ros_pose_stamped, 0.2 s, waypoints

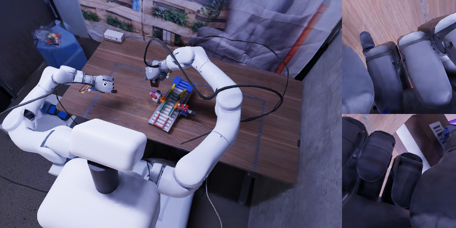R 561 113 254, 54 7 -84, 14 -99 0, 39, tips -53 -140 240, -49 -191 241, -19 -136 143, 4 -133 146, 21 -137 140. L 479 383 127, 61 29 -73, 45 -89 2, 51, tips -86 135 218, -86 197 218, -35 142 113, -14 142 110, 7 145 107. Camera -170 -242 1221, 48 18 -86, 34 -94 0
right_pose: {position: {x: 0.5605, y: 0.1127, z: 0.2537}, orientation: {x: -0.956, y: -0.068, z: -0.284, w: 0.019}}
right_gripper: {position: 0.0389}
right_thumb: {thumb_x: -0.0526, thumb_y: -0.1399, thumb_z: 0.2403}
right_index: {index_x: -0.0495, index_y: -0.1907, index_z: 0.2411}
right_middle: {middle_x: -0.0189, middle_y: -0.1355, middle_z: 0.1434}
right_ring: {ring_x: 0.0043, ring_y: -0.1326, ring_z: 0.1463}
right_little: {little_x: 0.0211, little_y: -0.1369, little_z: 0.1397}
left_pose: {position: {x: 0.4790, y: 0.3834, z: 0.1267}, orientation: {x: -0.906, y: -0.217, z: -0.357, w: 0.077}}
left_gripper: {position: 0.0506}
left_thumb: {thumb_x: -0.0864, thumb_y: 0.1354, thumb_z: 0.2175}
left_index: {index_x: -0.0857, index_y: 0.1974, index_z: 0.2177}
left_middle: {middle_x: -0.0351, middle_y: 0.1418, middle_z: 0.1134}
left_ring: {ring_x: -0.0139, ring_y: 0.1417, ring_z: 0.1096}
left_little: {little_x: 0.0071, little_y: 0.1451, little_z: 0.1071}

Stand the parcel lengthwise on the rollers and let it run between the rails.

right_pose: {position: {x: 0.6108, y: 0.0703, z: 0.2450}, orientation: {x: -0.955, y: -0.038, z: -0.294, w: 0.013}}
right_gripper: {position: 0.0000}
right_middle: {middle_x: -0.0189, middle_y: -0.1354, middle_z: 0.1437}
left_pose: {position: {x: 0.4796, y: 0.3838, z: 0.1261}, orientation: {x: -0.905, y: -0.216, z: -0.357, w: 0.077}}
left_gripper: {position: 0.0534}
left_thumb: {thumb_x: -0.0863, thumb_y: 0.1359, thumb_z: 0.2175}
left_index: {index_x: -0.0854, index_y: 0.1967, index_z: 0.2177}
left_middle: {middle_x: -0.0351, middle_y: 0.1417, middle_z: 0.1136}
